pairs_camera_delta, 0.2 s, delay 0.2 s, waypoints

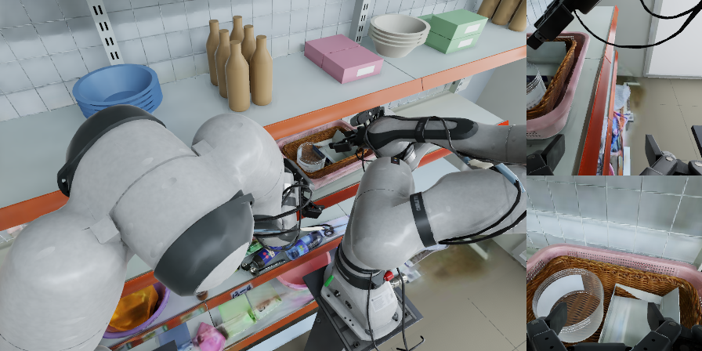R 270 -129 1097, -56 -3 83, 72 -51 47, 89. L 159 72 940, 72 9 69, 49 63 -60, 89. Camera 839, 0 -69 -72

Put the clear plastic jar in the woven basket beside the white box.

R: position x=+14 y=+9 z=-22 rotation rx=+0.4 ry=-1.1 rz=+0.2 grip=-1 | L: position x=-1 y=-1 z=-1 rotation rx=+0.0 ry=-0.3 rz=+0.0 grip=-1
